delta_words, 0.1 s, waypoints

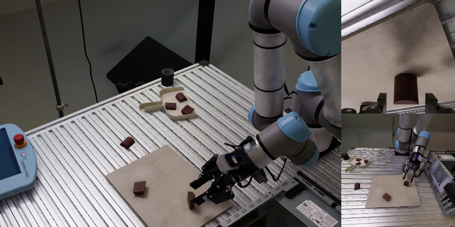R 67 837 733, -76 64 -10, 12 0 -99, 46. Camera 891, 0 62 79, 100 0 0

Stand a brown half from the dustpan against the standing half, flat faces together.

R right 9 up 40 away 16 tipaway 2 ccw 4 tipright 13 open 1
